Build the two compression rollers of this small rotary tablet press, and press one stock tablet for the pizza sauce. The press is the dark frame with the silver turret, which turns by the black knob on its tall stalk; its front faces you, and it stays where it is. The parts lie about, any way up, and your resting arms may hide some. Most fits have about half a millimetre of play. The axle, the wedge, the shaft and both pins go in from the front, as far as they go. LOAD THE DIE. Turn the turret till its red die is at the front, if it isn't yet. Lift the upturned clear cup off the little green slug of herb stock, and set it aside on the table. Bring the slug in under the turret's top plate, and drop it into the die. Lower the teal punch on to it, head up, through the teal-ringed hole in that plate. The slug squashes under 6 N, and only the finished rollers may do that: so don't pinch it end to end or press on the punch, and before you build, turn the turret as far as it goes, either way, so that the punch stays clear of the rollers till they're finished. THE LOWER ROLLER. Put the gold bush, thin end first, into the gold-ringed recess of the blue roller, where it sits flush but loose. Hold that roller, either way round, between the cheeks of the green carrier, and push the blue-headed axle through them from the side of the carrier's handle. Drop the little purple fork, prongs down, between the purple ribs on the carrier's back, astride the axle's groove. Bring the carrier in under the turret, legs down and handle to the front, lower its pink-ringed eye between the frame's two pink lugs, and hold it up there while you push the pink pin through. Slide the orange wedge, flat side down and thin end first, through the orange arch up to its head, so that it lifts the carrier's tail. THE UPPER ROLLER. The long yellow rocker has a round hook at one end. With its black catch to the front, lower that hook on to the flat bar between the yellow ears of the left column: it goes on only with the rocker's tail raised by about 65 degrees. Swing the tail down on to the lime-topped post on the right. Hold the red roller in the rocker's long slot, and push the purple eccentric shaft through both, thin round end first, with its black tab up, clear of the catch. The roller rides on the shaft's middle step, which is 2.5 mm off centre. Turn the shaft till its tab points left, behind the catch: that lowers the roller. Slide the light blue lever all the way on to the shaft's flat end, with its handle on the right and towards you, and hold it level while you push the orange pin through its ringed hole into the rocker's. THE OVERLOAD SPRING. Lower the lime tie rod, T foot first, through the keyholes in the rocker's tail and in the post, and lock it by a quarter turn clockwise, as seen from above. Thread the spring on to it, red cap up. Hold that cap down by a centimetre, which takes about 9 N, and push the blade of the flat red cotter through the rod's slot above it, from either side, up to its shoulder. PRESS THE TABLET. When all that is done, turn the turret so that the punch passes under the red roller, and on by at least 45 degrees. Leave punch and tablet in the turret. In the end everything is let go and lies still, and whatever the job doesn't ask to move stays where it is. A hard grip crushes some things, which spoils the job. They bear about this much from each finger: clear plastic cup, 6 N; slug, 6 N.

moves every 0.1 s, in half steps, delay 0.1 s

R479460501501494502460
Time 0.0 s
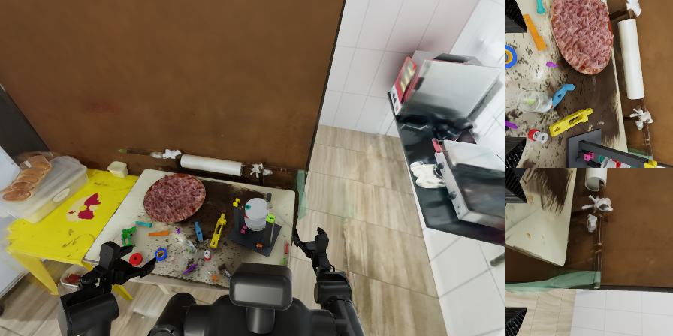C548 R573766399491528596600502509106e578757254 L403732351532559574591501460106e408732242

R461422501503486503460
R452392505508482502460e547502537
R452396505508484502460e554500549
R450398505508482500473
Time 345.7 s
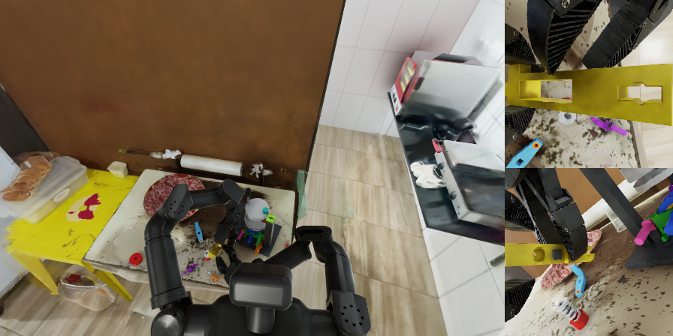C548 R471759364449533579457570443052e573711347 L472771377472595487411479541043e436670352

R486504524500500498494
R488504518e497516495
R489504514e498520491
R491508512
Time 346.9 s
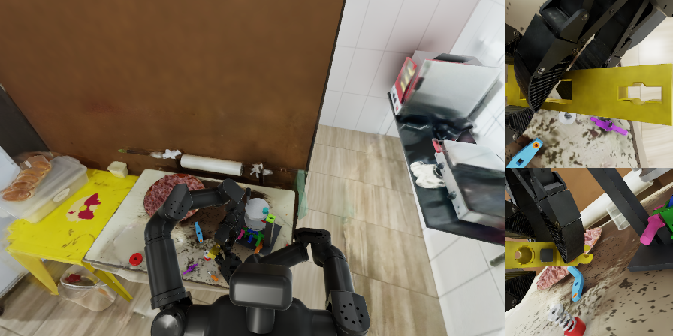C548 R467762372450534580458571443031e572716345 L472771377472595487411479541043e436670352

R498500500500500500475
R498500500500500500475
R498500500500500500475
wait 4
L500500500500500500514
L500500500500500500514
L500500500500500500512
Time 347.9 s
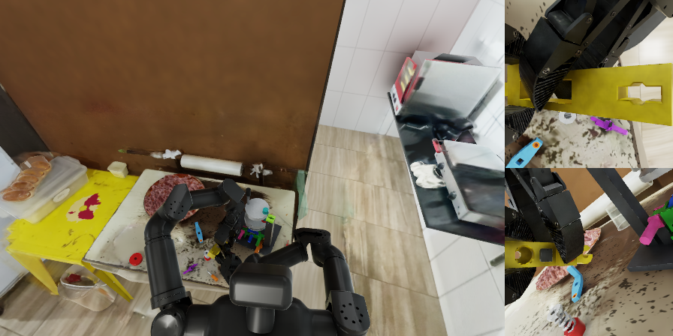C548 R466762372450534580458571443026e571716345 L472771377472595487411479541047e436670352

L500500500500500500505
hold
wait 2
L502492500
L503484503
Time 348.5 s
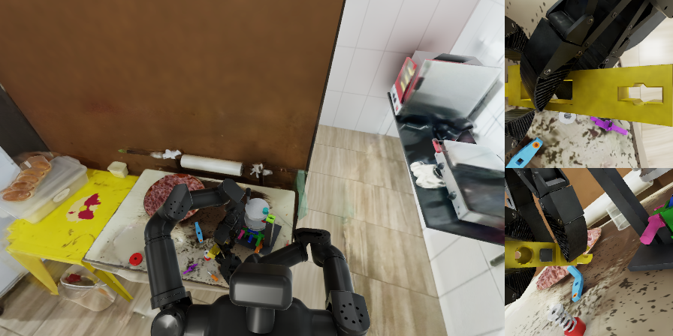C548 R466762372450534580458571443026e571716345 L472771377472595486411480541055e436670352

L505480505
L504480507
L501486506
Re506516491 L501488506
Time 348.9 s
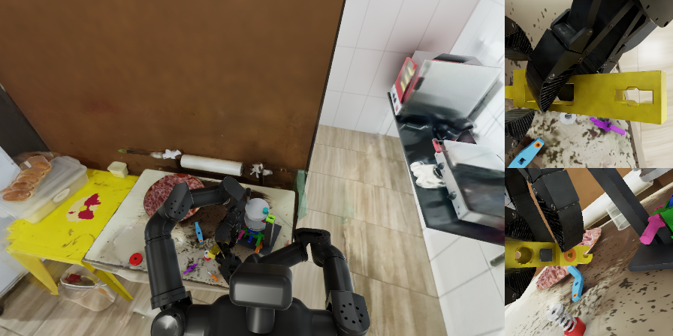C548 R466762372450534580458571443026e571716345 L473768377472595486411480542055e437668352

Re508518492 L501486504
L501486506
L501486506
L501488504
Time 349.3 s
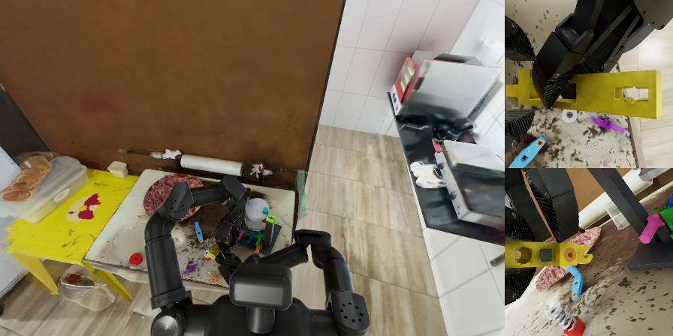C548 R466762372450534579458570443026e572718344 L474765377472595486411480542055e437667352

L501490504e494504499
L501490506e492506500
Re506518491 L501494502
Re506518491 L501494502
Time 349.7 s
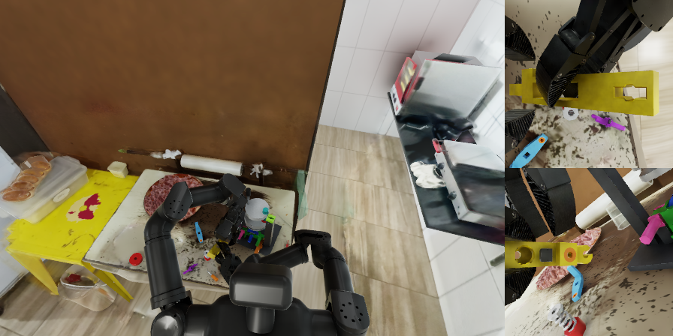C548 R466762372450534580458571443026e572718344 L474763378471595487412479542055e437667352

L500494502
L499492504
L501492504
L501492504
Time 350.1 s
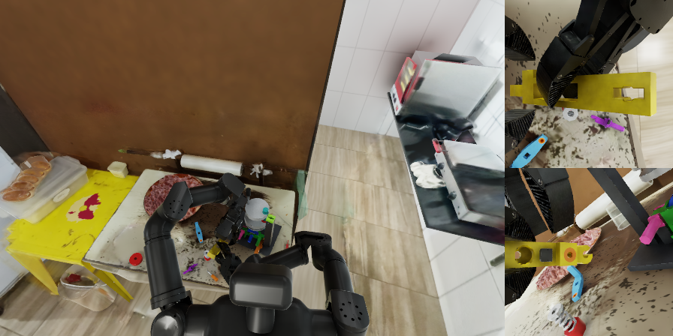C548 R466762372450534580458570443026e572720343 L474763378472595486411480542055e437667352

L501492504
Re506514491 L499492506
Re506516491 L499492504
L499492504
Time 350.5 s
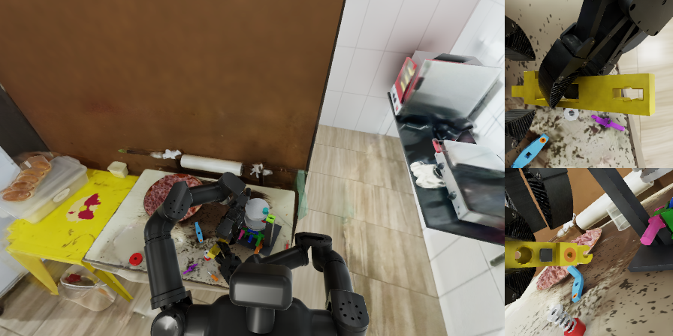C548 R466762372450534580458571443026e573721343 L475762378472595486411480542055e437667352

L499492504e494504501
L499494504e494506501
hold
hold
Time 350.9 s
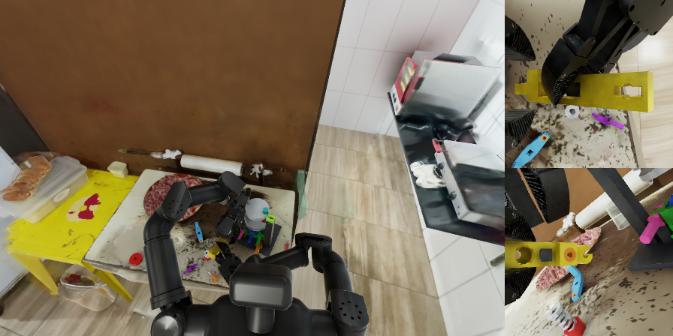C548 R466762372450534580458570443026e573722342 L475760378472595487412479542055e437667352

hold
hold
hold
L508464527504488484500e478488491
L522374581513468445500e429468469
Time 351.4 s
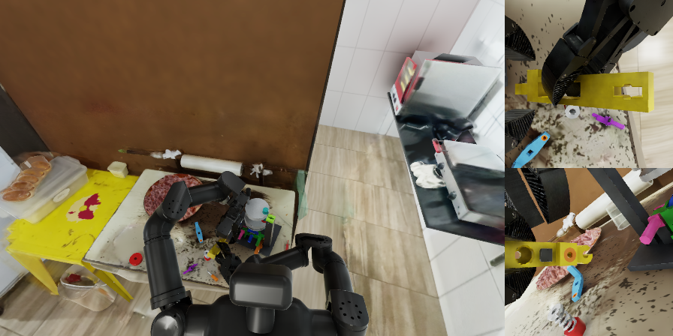C548 R466762372450534580458571443026e573722342 L475759379474595486411481541055e435666351

L516282625526454416500e394452445
L497288610527462428500e410460446
L493392550515484469500e461482475
L500476510504498493500
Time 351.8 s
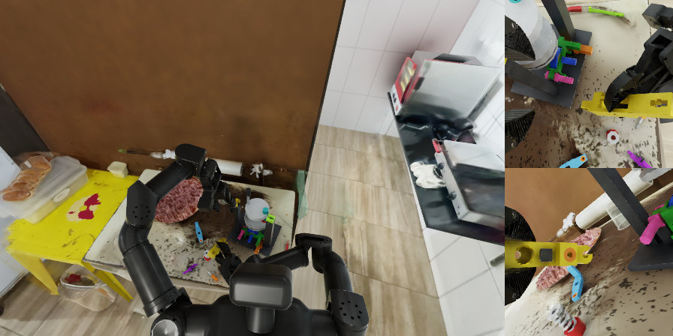C548 R466762372450534580458571443026e573722342 L477726397520598498404520518055e420660343

hold
hold
hold
hold
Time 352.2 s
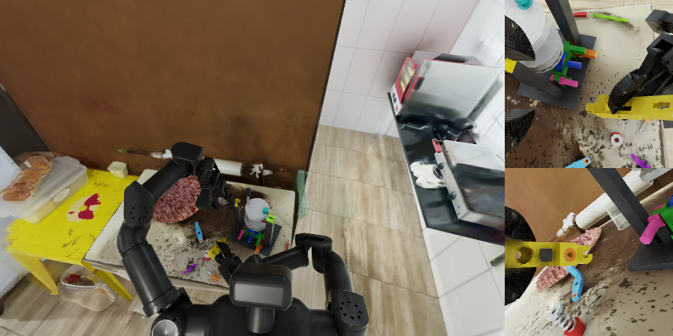C548 R466762372450534580458571443026e573722342 L477725398522598498404522518055e419660343

L503500503500498498500e498502500
L509502512503496488500e490510498
L515502524505492477500e477522495
L516498539507486469500e465532492
L513492550511482460500e458538486
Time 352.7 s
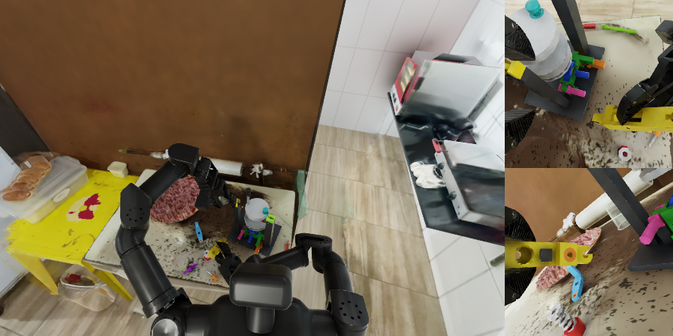C548 R466762372450534580458571443026e573722342 L480725401533594502407532515055e416663342

L504484563514480456500e453542481
L490474570519478455500e450544476
L479464575522478456500e451544472
L461460571524480460500e453540471
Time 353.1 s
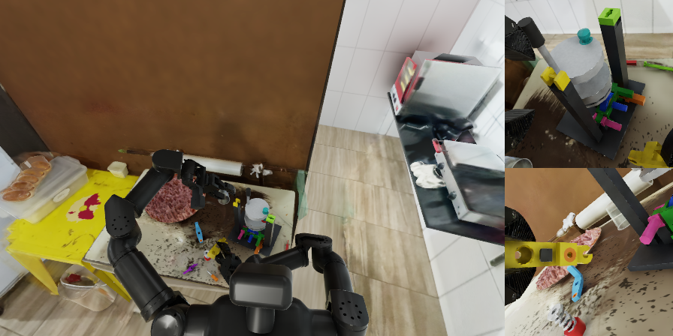C548 R466762372450534580458571443026e573722342 L480720415559578520419559508055e407671338

L453460563522482466500e462534471
L449462554521484472500e466528472
L456468539517488479500e474520478
L470480522511492488500e485512486
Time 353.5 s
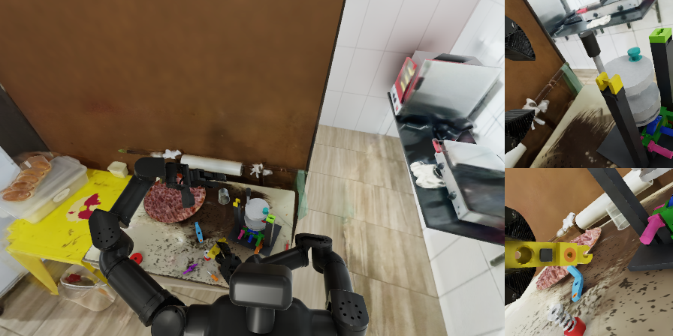C548 R466762372450534580458571443026e573722342 L471712427572558538434574510055e400677333

L488492509503496495500e493506494
hold
hold
hold
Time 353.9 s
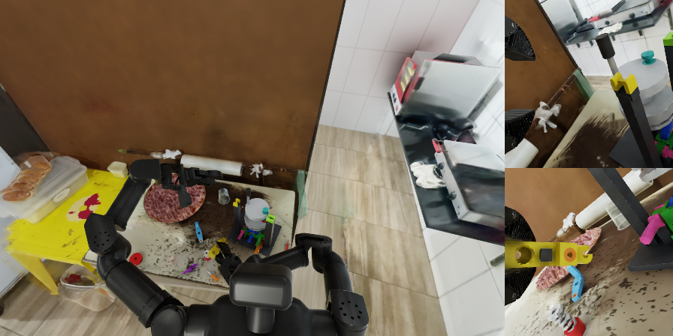C548 R466762372450534580458571443026e573722342 L468711429573554542436577511055e398679331

hold
R511456498493510511490
R521414497487520520490
R523390499484524527490
R523392499484524527490
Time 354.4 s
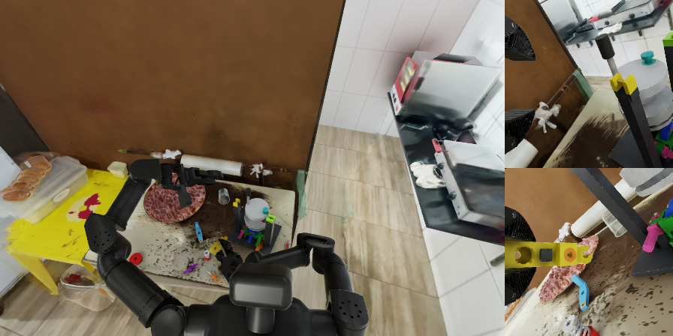C548 R470752371454535582447563443026e573723342 L468711429573554542437577511055e398679331

R521396505485526527490
R517400506485524527490
R519410508485524527490
R521414515485526527490e506424536
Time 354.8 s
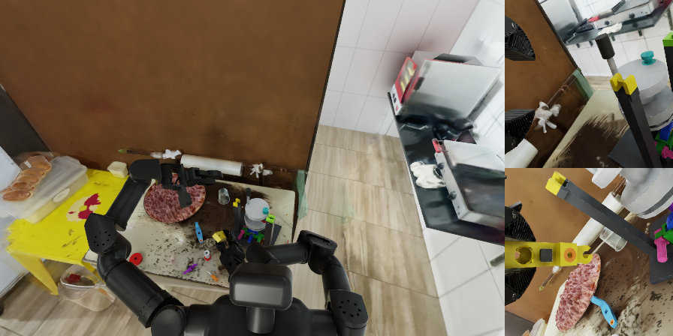C548 R475732372463537585427545449026e572721342 L468711429573554542437577511055e398679331

R518426519486526525490e523372552
R524426530491526521490
R526436531491526521490
R525438533491526522490e519398515
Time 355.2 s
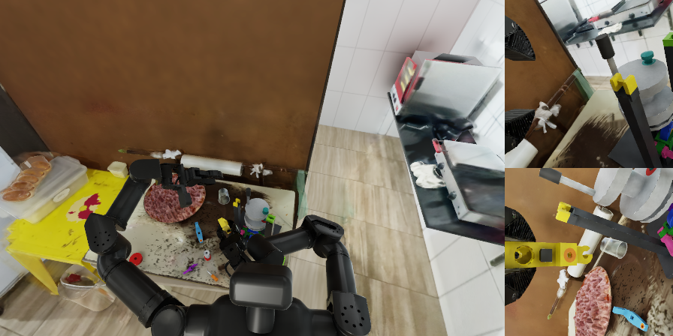C548 R479718376472541587411524460026e574703349 L468711429573554542437577511055e398679331

R525446533491526522490
R525448533491526522490
R527456533488528524490e512432501
R527456535488528524490e513434499
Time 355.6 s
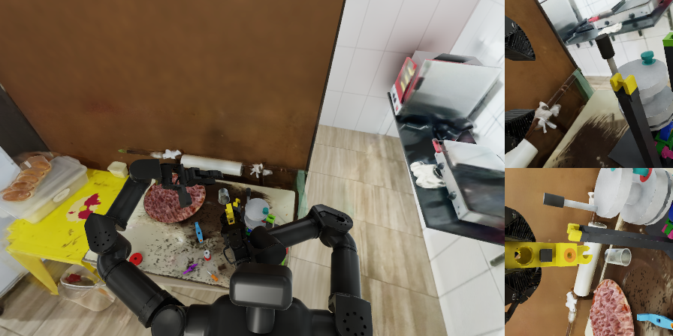C548 R484707382481545587403505477026e577688351 L468711429573554542437577511055e398679331

R528462537489528522490
R526468539489528522490
R524478540488528524490
R523482542488528524490
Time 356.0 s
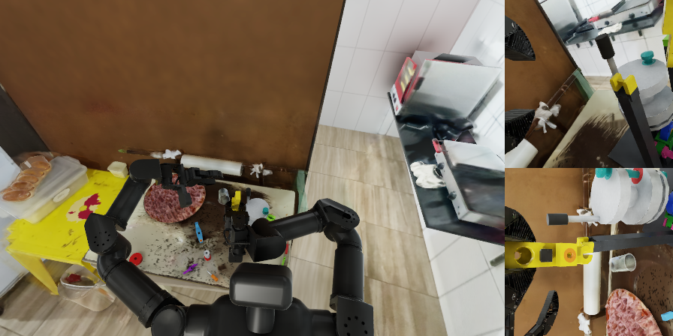C548 R489701389490550586401487497026e579680350 L468711429573554542437577511055e398679331

R525496545486528524490e505480497
R524500547488528524490e503482497
R520508546489526520490
R516512539490522518490
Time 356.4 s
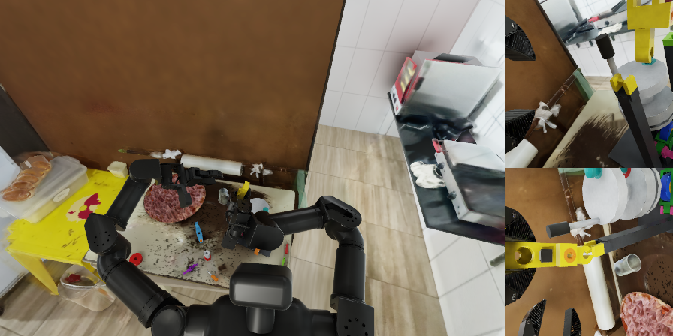C548 R494699398497557582406470517026e579676350 L468711429573554542437577511055e398679331

R510514529491516514490e499484498
R505506515496508509490e499466496
R507500516499508506490
R509504516497510505490
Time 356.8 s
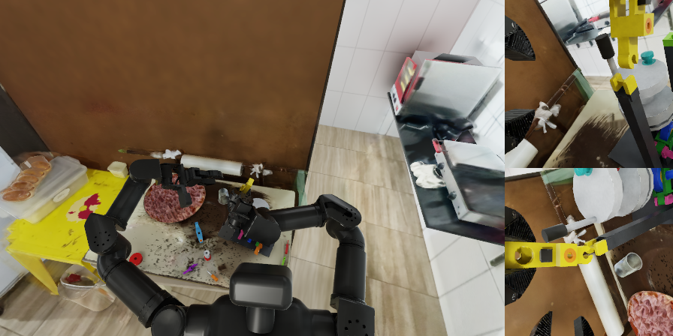C548 R495701403500561580412463528026e579674350 L468711429573554542437577511055e398679331

R507508516494510507490
R503508513494508507490e497468495
R503506513496508507490e497458493
R507498516501508504490
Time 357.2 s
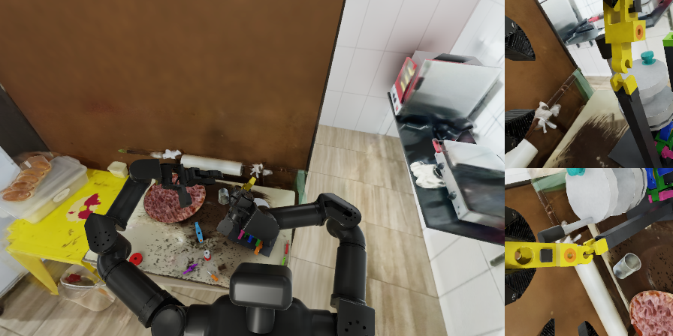C548 R496703406501564577416459535026e579672349 L468711429573554542437577511055e398679331

R506504512497506503490
R503504507e497484497
Re497482497
hold
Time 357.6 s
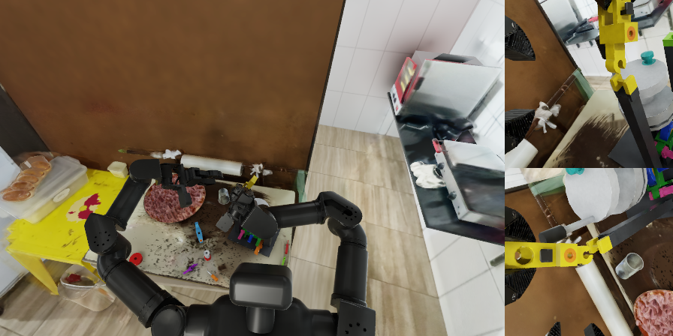C548 R497703408502565576418458538026e578669349 L468711429573554542437577511055e398679331

hold
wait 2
R498506500
R499512498
R499516498498500500490
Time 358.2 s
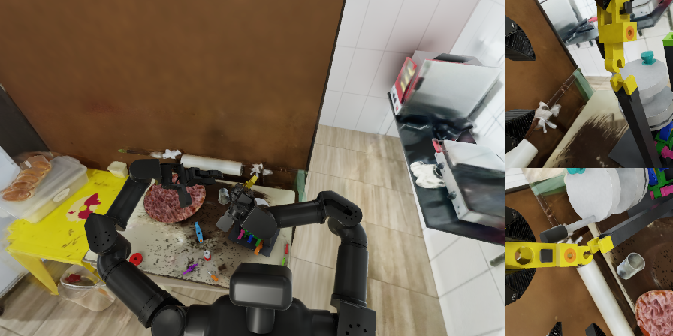C548 R497703408502564576418458538026e578667349 L468711429573554542437577511055e398679331

R498512500e493474494
R498508500e494466492
R502500500
hold
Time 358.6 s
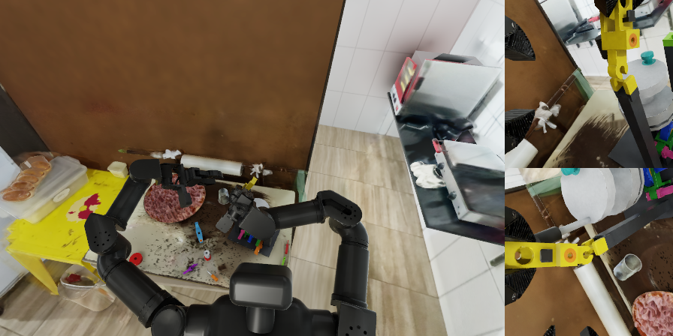C548 R497705408502565576418458539026e577664348 L468711429573554542437577511055e398679331

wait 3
R500502500
R500504500
R500506500
R500508500e495484495
